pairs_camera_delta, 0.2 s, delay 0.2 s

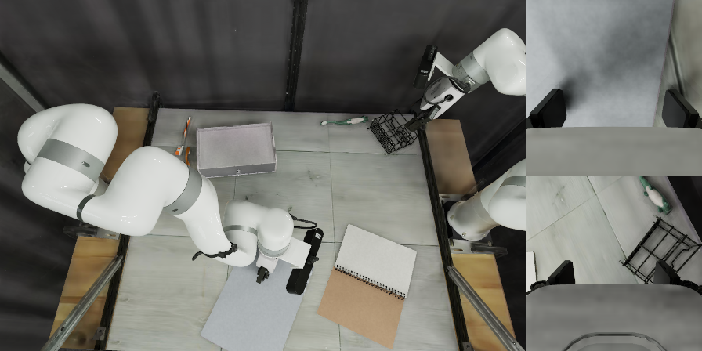R 427 -162 976, -42 46 78, 44 -65 62, 89. L 19 244 973, -3 48 88, 39 -80 45, 89. Camera 984, 1 -44 -90

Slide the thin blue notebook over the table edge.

R: position x=+0 y=+0 z=+0 rotation rx=+0.0 ry=+0.0 rz=+0.1 | L: position x=-9 y=+18 z=-9 rotation rx=-0.1 ry=+0.3 rz=+0.3
